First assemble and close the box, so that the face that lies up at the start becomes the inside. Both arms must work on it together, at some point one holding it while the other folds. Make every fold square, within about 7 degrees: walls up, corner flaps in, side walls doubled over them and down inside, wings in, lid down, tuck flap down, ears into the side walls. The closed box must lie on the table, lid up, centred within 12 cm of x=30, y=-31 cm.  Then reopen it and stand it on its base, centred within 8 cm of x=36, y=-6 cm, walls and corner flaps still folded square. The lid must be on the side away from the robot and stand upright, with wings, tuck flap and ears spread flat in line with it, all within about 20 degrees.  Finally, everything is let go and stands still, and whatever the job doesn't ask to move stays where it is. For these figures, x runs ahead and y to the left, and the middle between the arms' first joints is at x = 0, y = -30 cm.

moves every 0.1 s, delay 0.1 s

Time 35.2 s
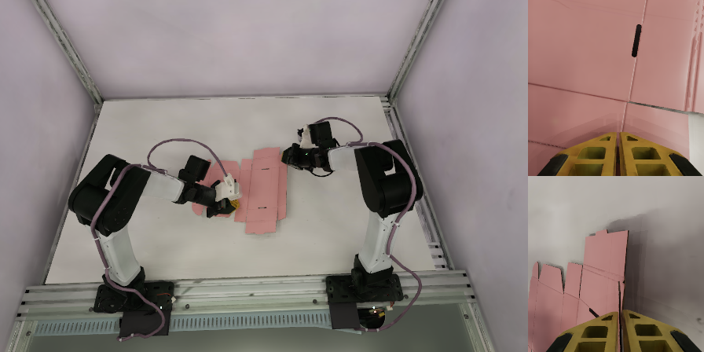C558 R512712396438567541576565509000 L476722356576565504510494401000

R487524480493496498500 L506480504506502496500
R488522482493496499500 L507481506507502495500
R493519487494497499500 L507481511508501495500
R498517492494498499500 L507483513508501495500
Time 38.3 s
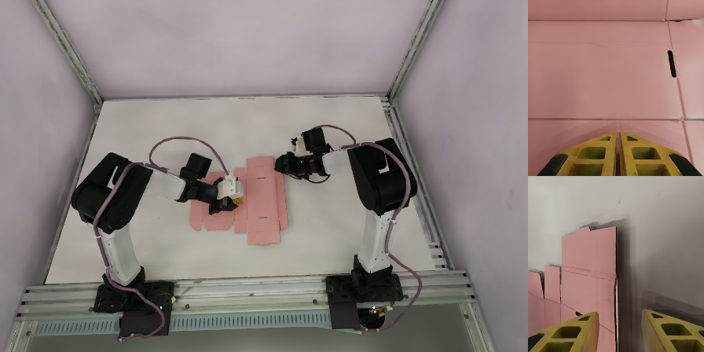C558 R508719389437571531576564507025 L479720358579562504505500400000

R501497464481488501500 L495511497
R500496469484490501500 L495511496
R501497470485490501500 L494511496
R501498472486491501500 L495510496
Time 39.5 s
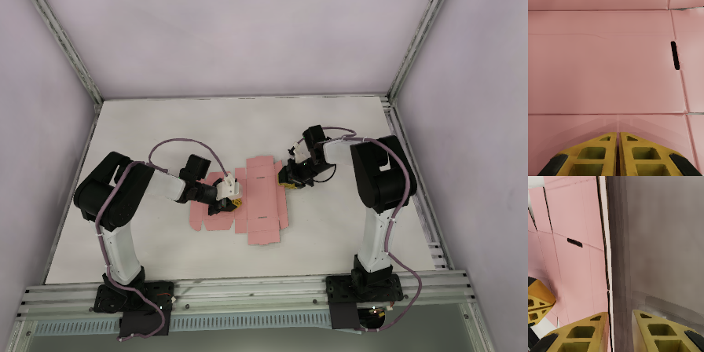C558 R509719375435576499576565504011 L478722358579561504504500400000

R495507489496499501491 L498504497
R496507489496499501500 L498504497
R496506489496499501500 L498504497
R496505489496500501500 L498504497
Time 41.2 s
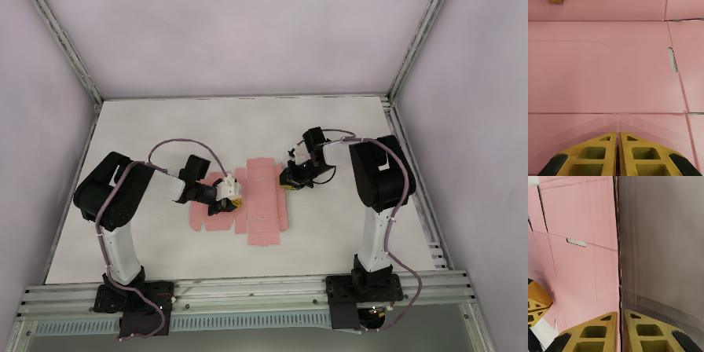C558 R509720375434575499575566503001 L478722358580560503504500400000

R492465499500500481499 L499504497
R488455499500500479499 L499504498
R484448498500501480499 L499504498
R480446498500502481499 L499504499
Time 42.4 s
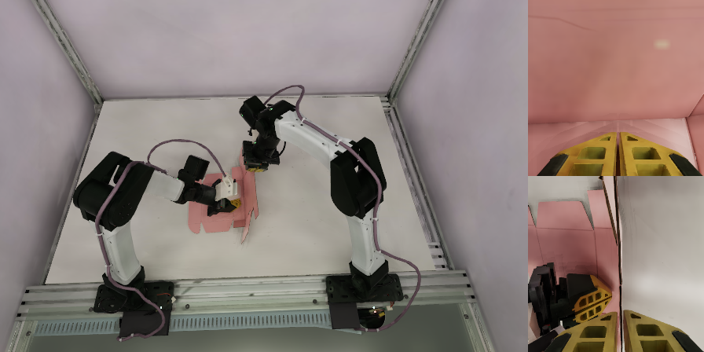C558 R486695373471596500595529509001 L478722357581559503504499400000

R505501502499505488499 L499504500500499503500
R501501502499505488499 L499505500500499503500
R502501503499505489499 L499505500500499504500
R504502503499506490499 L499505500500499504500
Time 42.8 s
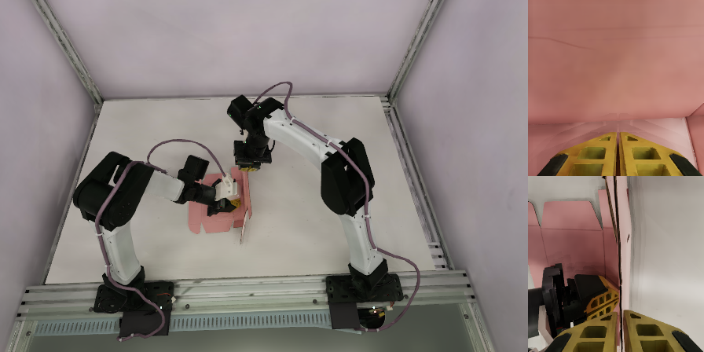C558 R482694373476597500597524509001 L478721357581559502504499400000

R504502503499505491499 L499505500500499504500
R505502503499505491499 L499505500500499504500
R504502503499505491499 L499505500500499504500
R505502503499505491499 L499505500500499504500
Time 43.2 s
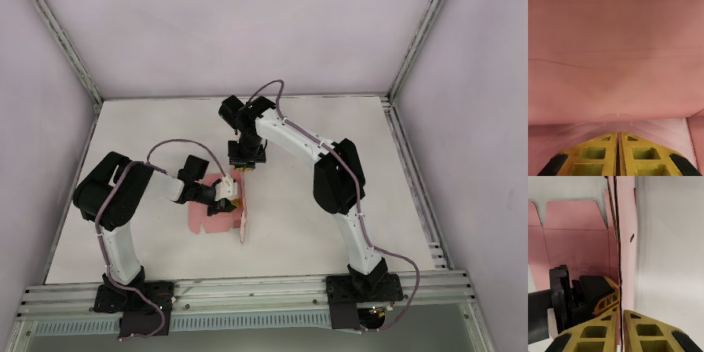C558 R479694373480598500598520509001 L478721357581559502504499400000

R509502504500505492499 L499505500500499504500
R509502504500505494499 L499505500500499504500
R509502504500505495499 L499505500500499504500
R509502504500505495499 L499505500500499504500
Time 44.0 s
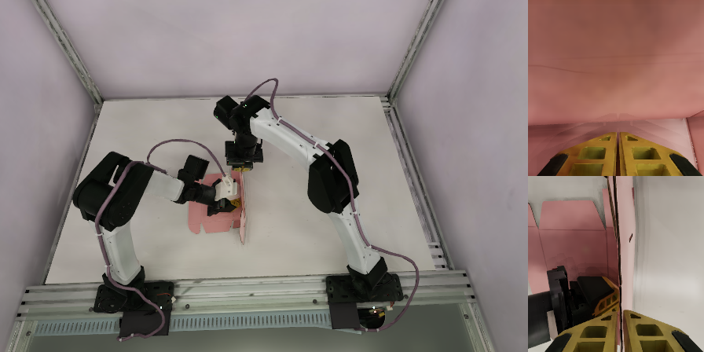C558 R479694373484599500598516509001 L478721357581559502504499400000

R507502503499504498500 L499506500500499504500
R506502502500503498500 L499505500500499504500
R505502501 L499505500500499504500
R504502501 L499505500500499504500
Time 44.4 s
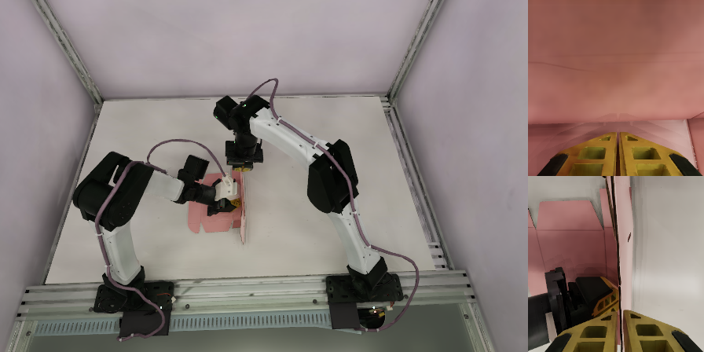C558 R479694373485599500599515507001 L478721357581559502504499400000

R504502501 L499505500500499504500
R504502501 L487496499500499504500
R504502501 L475487498500499504500
R504502501 L468481496499500504500
R503502502 L467469496
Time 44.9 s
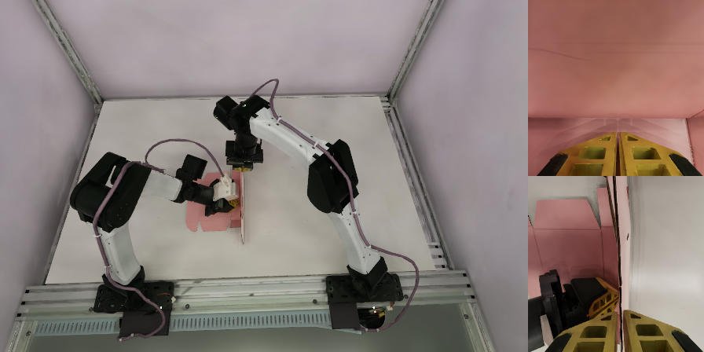C558 R479694373486599500599514503001 L474722356579562502505498400000

R503502502500497499499 L474455499503501499500
R503502501500496499499 L481445501506503496500
R503501502501496499499 L485439505508503495500
R502502502501495499499 L487435507507503494500
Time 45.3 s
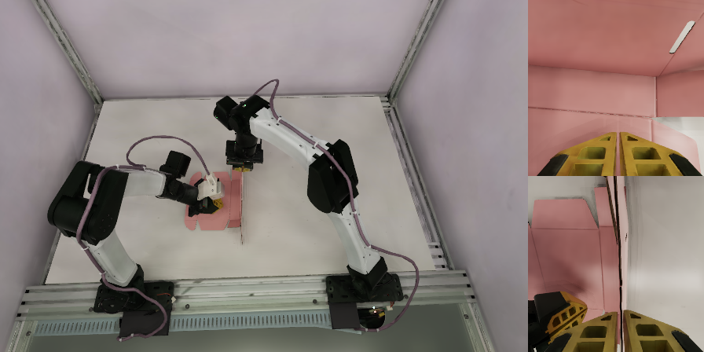C558 R480694373486599500599514501001 L463716353575566500507492401000

R502502502501495500499 L489434508507504493500
R502502501500495500499 L491431506507504493500
R502502501501495500499 L492430504507504492500
R502502501501495500499 L494430502507503492500
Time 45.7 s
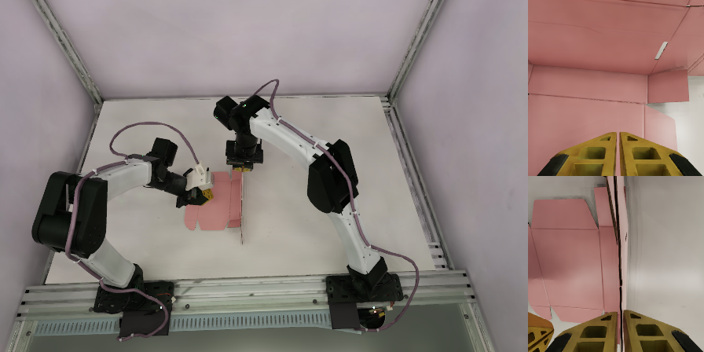C558 R480694373486599500599514501001 L457704355574568500507493400000

R505502502501495499499 L493429502507503491500
R508501502501495499499 L493428501506503492500
R510501502501495499499 L493429501506503492500
R514502502501495498499 L497443499507503492500
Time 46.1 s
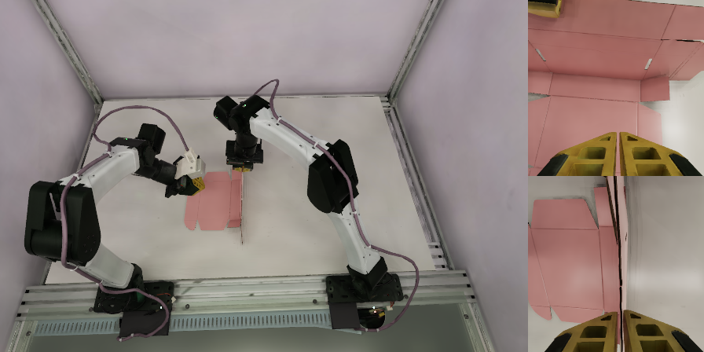C558 R480694373486599500599514501001 L453690356574568500506493400000

R518502501500495498499 L501457496507502491500
R530507502501495495499 L501466500502497492514
R539511502501494493499 L499466509499492492507
R536512502501493494499 L499466513499491492500
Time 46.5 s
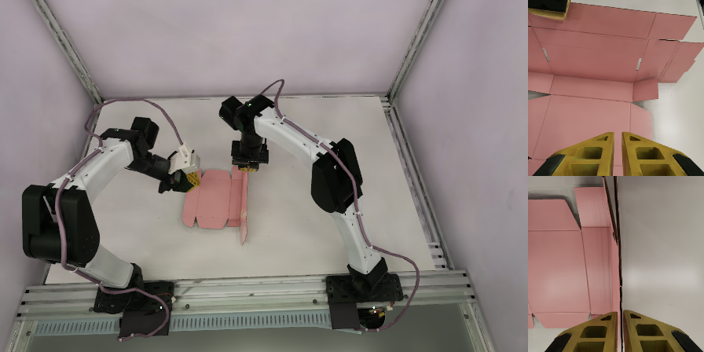C558 R486695373491600499600509497001 L451685354574567498507490401006

R529514503503492496499 L498465517498488492500
R524510507506492499499 L498468518495487492500
R518503511509492501499 L499471517495487492500
R517501515511498503499 L498472519493486492506
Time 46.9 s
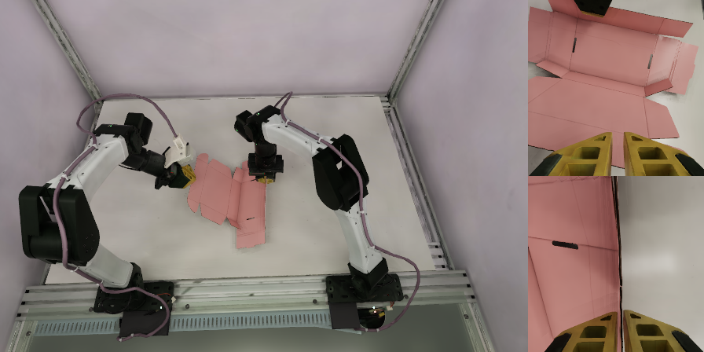C558 R500707369505599490600495495001 L448682357574568501517483403005

R517502517513504503499 L498473520492484492506
R511498517513504504499 L499473519495487492500
R506493517513508505499 L499476520494486492500
R500488517513512506499 L499479522492484492500
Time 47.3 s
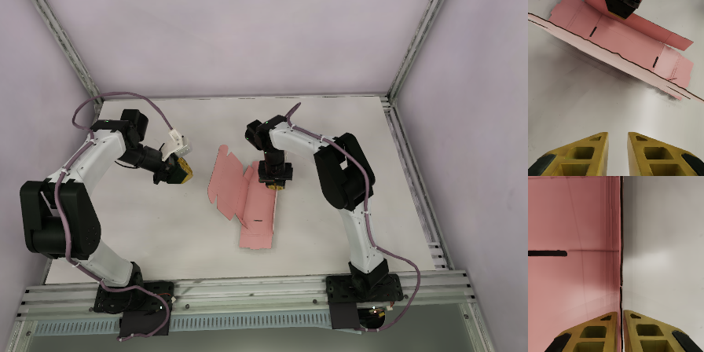C558 R507715369509599489599490488001 L446682360574568503530471409010

R500487515513515506499 L500483524490482492508
R500487513512517506499 L501486524490480492508
R500487512512518505499 L503488525491480492508
R499488512512519505499 L503491527493479492500
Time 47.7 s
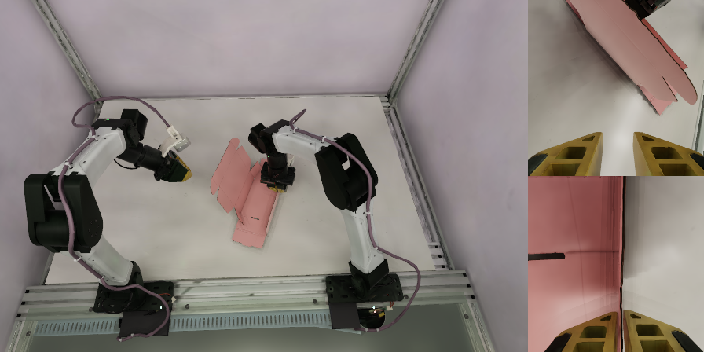C558 R509718368508599490595489469001 L445684363574568503544456422018

R498487512512520505499 L504496526492479492506
R497487511511520505499 L504499524491479492500
R497487510510520505499 L504499524491479492506
R497487508509520504499 L504499525492479493500
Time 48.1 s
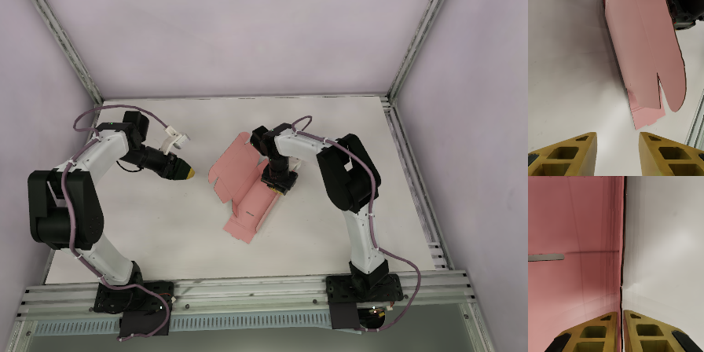C558 R509719368507599493585490447001 L445689366573568506557443441025

R497488506508520504499 L505499525492479493506
R496488504507520503499 L505500525492479493500
R495489502507520503499 L505500525492479493506
R495489500506520503499 L505501526492479493500
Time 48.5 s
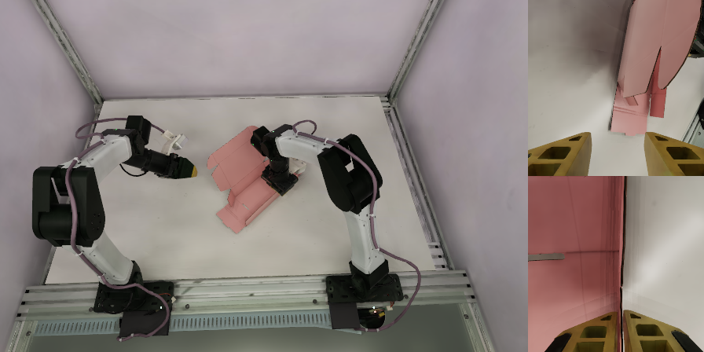C558 R509719368506600494569492428001 L445694368573567510566433465032

R494490501506520503499 L505500527493479493506
R491490502507520503499 L505500527493480493500
R491491503507514503499 L506499526495481493506
R492492503506507503499 L506497525497483494500
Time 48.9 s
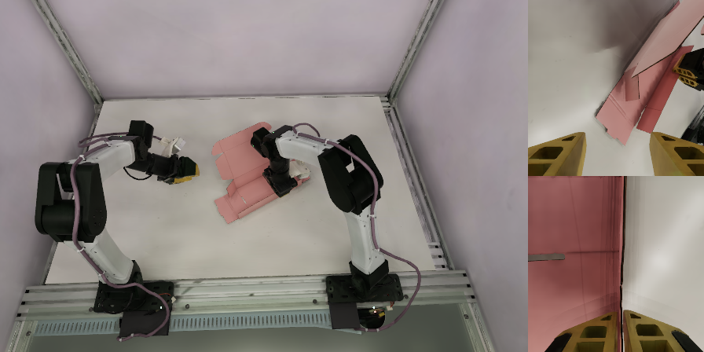C558 R509719367506600494550492414001 L445700371573567514568427492039

R493492503505502504499 L506494523499486494500
R494492503505499504499 L506489522503491495500
R494493503505498504499 L506488522504492495500
R494493503505497504499 L507489520503493495500
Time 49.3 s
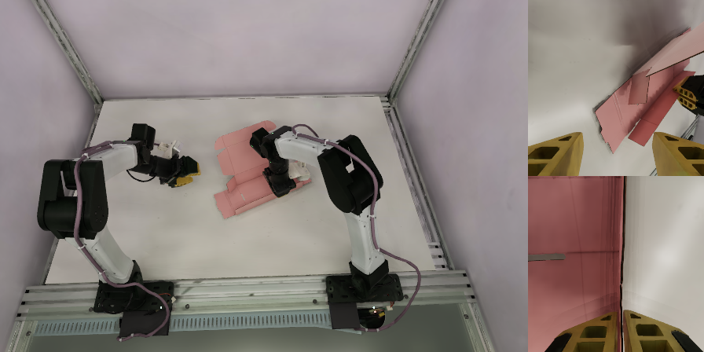C558 R509719367506600494543492410001 L445703373572567517567426509042

R494493503505497504499 L507491520502492495500
R493494503505497504499 L507492519502492495500
R493494503504497503499 L506490518504493496500
R494494503503497503499 L506487518506496496500
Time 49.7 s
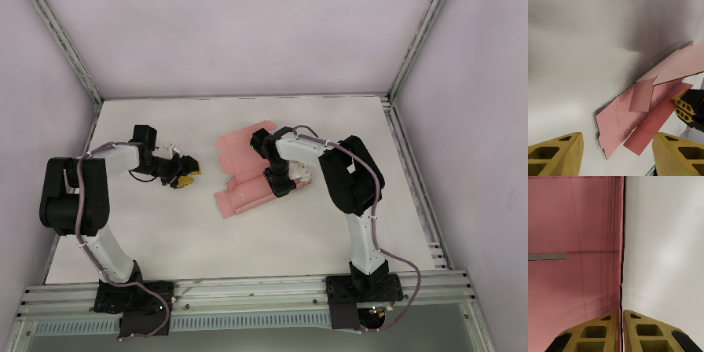C558 R509719367505600496542494409001 L445706375572567518564426520042

R494494504503497503499 L506484517508498496500
R495494504502497503499 L506483517509500497500
R496494504502498502499 L506482516510500497500
R496495503502498502499 L506482516510501497500
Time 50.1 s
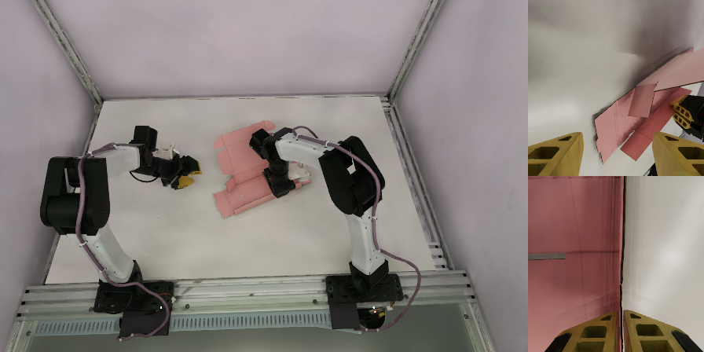C558 R508719367505600497543495410001 L446706375572567519563426524042

R497495503502498502499 L505483515510501497500
R498495502 L504484512508501497500
R499497501 L504485510507501498500
L503486507505501498500
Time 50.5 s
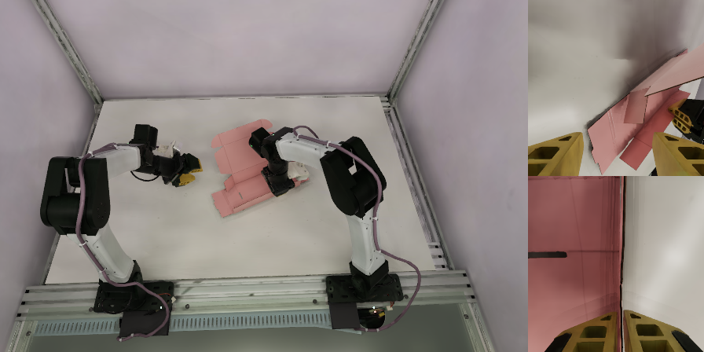C558 R507718368503600499544498410001 L446706377572566522563425521042

L503488505504501498500
L502490503503501498500
L501493501
L500496500
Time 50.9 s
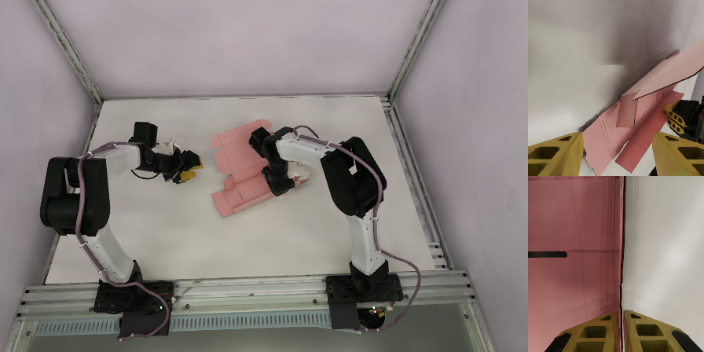C558 R507718368503600499545498411001 L447703379573564524562423518042

hold
hold
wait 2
L503500500506501504500
L507500500512502508500
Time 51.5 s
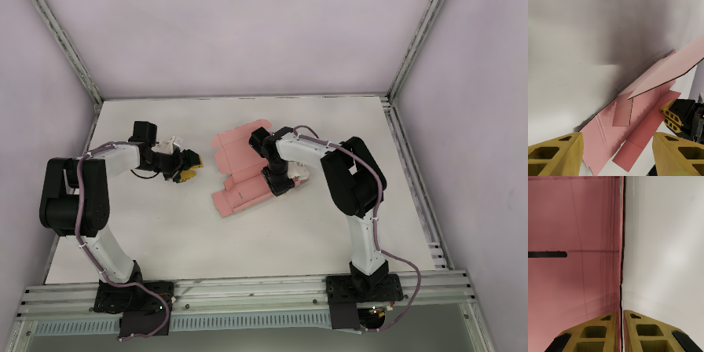C558 R507718368503600499545498411001 L447702379574563524561423517042

L510502500517503512500
L509508499519502514500
L505513502520500515500
L503514504521498516500
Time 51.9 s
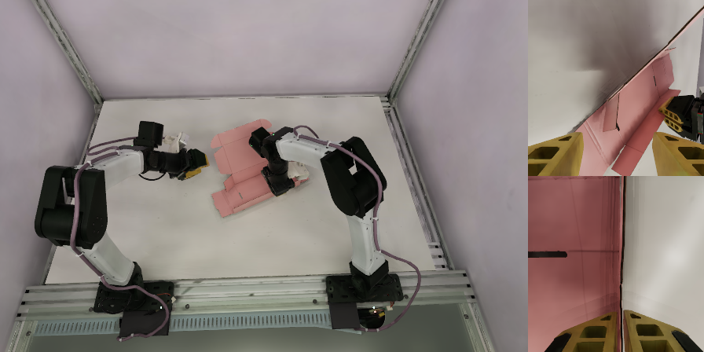C558 R507718368503600499545498411001 L452699378571564531567425501042

L503511507523497515500
L503508509525497514500
L502507511526496513500
L502506511526495512500
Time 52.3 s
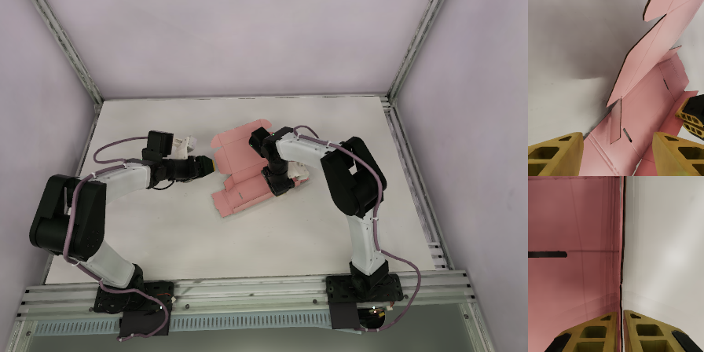C558 R507718368503600499545498411001 L456701377565564542574434486042

L503504512527494511500
L503501513528493510500
L504500518522493507500
L506500522516493505500
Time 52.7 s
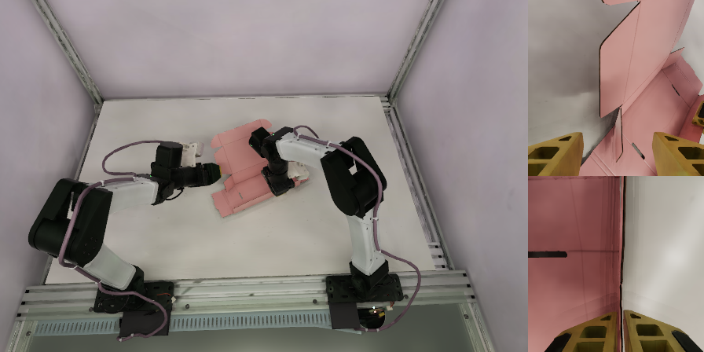C558 R507718368503600499545498411001 L460703377560559554579445473042

L506503524511493504500
L506511521506494504500
L505511520504494503500
L502506517504494503500
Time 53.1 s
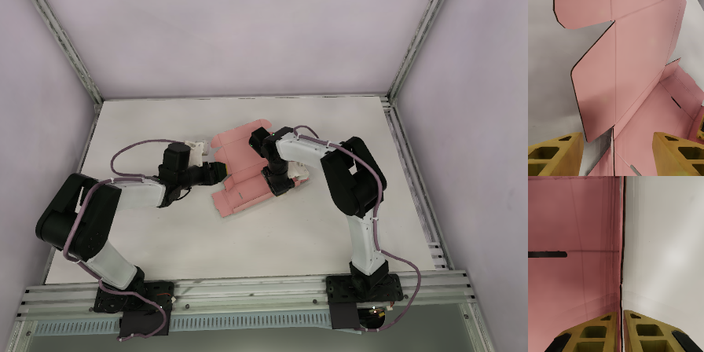C558 R507718368503600499545498411001 L464703381559555559580449468042

L501505516503494502500
L501507514503494502500
L502510515502494502500
L503511514501494502500
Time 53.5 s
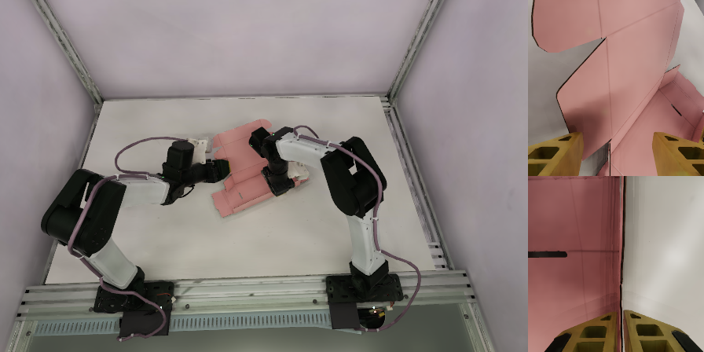C558 R507718368503600499545498411001 L466703383558554561580450467042

L503510514501494502500
L501508513502494502500
L498508511502494502500
L496509510501494502500
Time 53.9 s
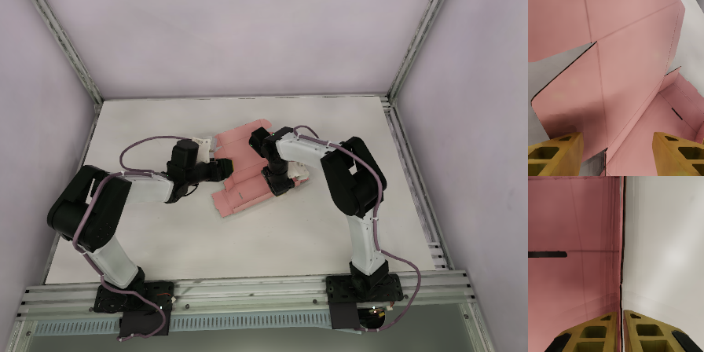C558 R507718368503600499545498411001 L468703384558554561581451467042

L496509509501494502489
L496508509501495501489
L496509509501495501494
L496507507501495501500
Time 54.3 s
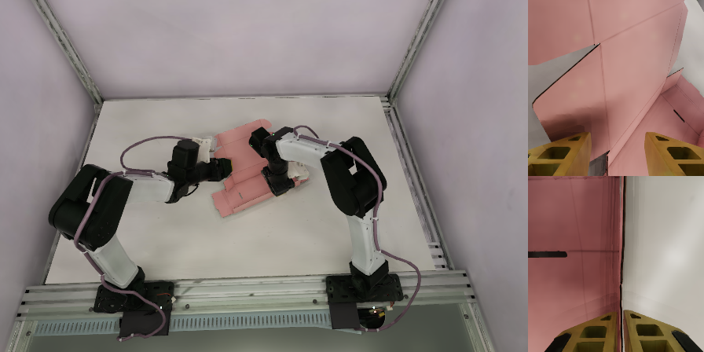C558 R507718368503600499545498411001 L468704385557554562581451468032

L497503505501496501500
L498499503
L499500501501499500484
L500501500500500500484
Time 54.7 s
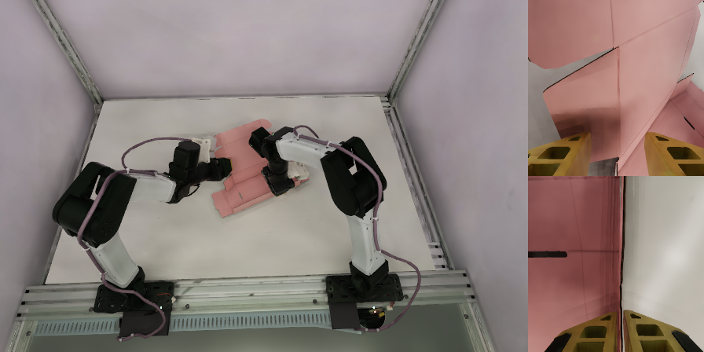C558 R507718368503600499545498411001 L467705387554554565583452471028

L500501499499501500491
L500502498
L500503498
L500502498
L500502498499501501484
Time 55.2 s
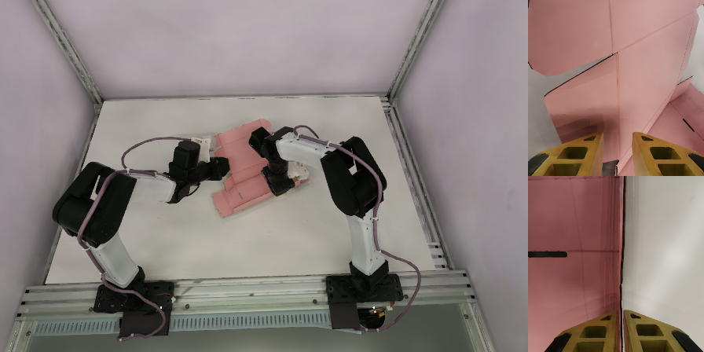C558 R507718368503600499545498411001 L467705387554554565583452471016

L500502499499500501484
L499502499
L499502499
L500502499
